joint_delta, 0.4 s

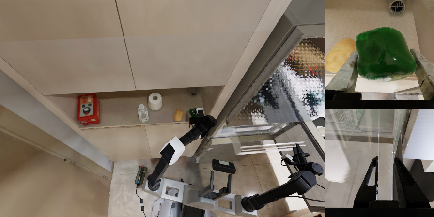R joints -51 107 -38 -72 54 -90, 369 -554 272, 100 5 -7, 7 2 100, 22. L joints -43 107 -108 33 56 -30, 423 136 377, 87 27 -42, 29 -96 0, 73. Camera -123 249 1311, 50 10 -86, 19 -98 0

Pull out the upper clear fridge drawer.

R497498498516493495523 L489497459573454435460
